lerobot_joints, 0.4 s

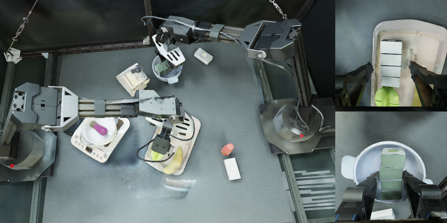R joints -36 33 -14 1 69 117, 286 -51 52, 0 1 -100, 88 47 1, 37. L joints 2 38 -21 5 76 112, 36 -37 52, 9 6 -99, -39 -92 -9, 61. Camera -224 -15 849, 37 -2 -93, -10 -100 -1
{"right_j1.pos": -35.7, "right_j2.pos": 33.3, "right_j3.pos": -14.1, "right_j4.pos": 0.8, "right_j5.pos": 68.8, "right_j6.pos": 116.9, "right_grip.pos": 60, "left_j1.pos": 1.9, "left_j2.pos": 38.2, "left_j3.pos": -20.9, "left_j4.pos": 4.9, "left_j5.pos": 76.0, "left_j6.pos": 112.2, "left_grip.pos": 98}

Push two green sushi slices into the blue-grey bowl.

{"right_j1.pos": -35.6, "right_j2.pos": 32.2, "right_j3.pos": -14.5, "right_j4.pos": 0.8, "right_j5.pos": 70.7, "right_j6.pos": 117.0, "right_grip.pos": 87, "left_j1.pos": 2.6, "left_j2.pos": 42.6, "left_j3.pos": -23.9, "left_j4.pos": 3.5, "left_j5.pos": 77.9, "left_j6.pos": 113.9, "left_grip.pos": 93}
